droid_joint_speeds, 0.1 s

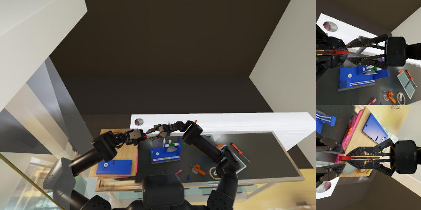R joints -67 -37 58 -98 -21 17 57, 505 56 236, 9 82 -57, 88 21 43, 28. L joints -68 59 -51 -133 38 61 -33, 490 82 252, 47 -56 -68, -88 -20 -44, 10. Camera -85 24 1179, 68 -4 -73, -3 -100 2

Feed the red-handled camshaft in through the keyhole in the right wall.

[0.01, 0.06, 0.03, 0.03, 0.03, 0.00, -0.04, 0.72, 0.00, 0.00, 0.00, 0.00, 0.00, 0.00, 0.00, 1.00]
